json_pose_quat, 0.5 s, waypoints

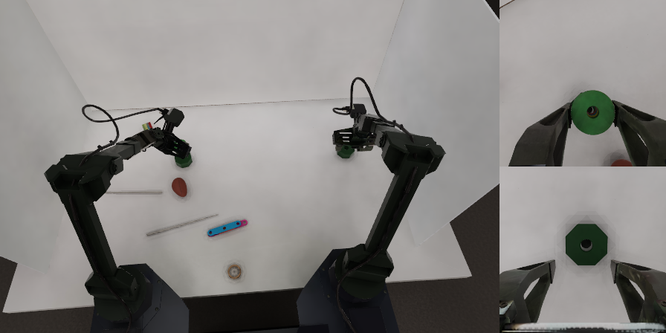R 441 -403 56, 22 -2 -97, -10 -100 0, 68. L 478 184 88, 45 -26 -85, -52 -85 -1, 44. Camera -146 -17 960, 51 -3 -86, -8 -100 -1
{"right": {"position": [0.441, -0.403, 0.056], "rotation": [0.003, 0.992, -0.049, 0.113], "gripper": 0.068}, "left": {"position": [0.478, 0.184, 0.088], "rotation": [0.068, 0.926, -0.263, 0.263], "gripper": 0.044}}

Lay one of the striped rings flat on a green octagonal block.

{"right": {"position": [0.448, -0.405, 0.067], "rotation": [0.003, 0.991, -0.050, 0.127]}, "left": {"position": [0.472, 0.189, 0.059], "rotation": [0.067, 0.932, -0.255, 0.250], "gripper": 0.032}}
